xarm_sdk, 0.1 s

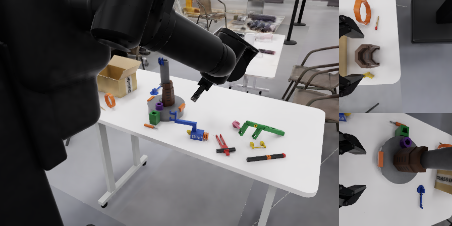R 550 -86 107, 2 50 -87, 99 13 10, 68. L 353 456 125, -2 1 -100, 1 100 1, 77. Camera -345 -555 631, 70 48 -52, 56 -83 -1
right.set_servo_cartesian([549.9, -86.2, 107.4, 173.5, -29.3, 100.6])
right.set_gripper_position(540)
left.set_servo_cartesian([353.3, 455.7, 125.2, 179.5, -1.0, 179.5])
left.set_gripper_position(616)

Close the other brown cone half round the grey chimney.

right.set_servo_cartesian([550.0, -86.1, 107.5, 173.4, -29.2, 100.5])
right.set_gripper_position(543)
left.set_servo_cartesian([350.9, 455.6, 105.6, 179.4, -1.3, 179.5])
left.set_gripper_position(615)
